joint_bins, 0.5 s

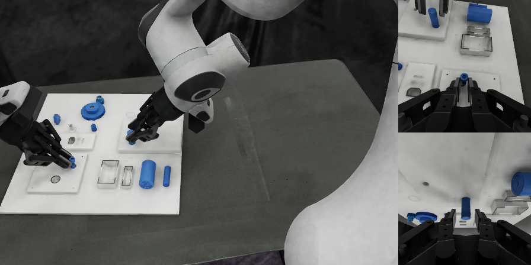R joints -17 32 39 -128 77 160 -2, 510 30 61, 13 69 -71, -98 18 0, 32. L joints 10 23 -4 -130 -45 129 94, 465 194 46, -15 -59 -79, -99 13 9, 11. Camera -120 -5 707, 67 -13 -73, -18 -98 1

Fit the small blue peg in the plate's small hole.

128 129 128 129 128 128 128 95 128 128 128 128 128 128 128 1
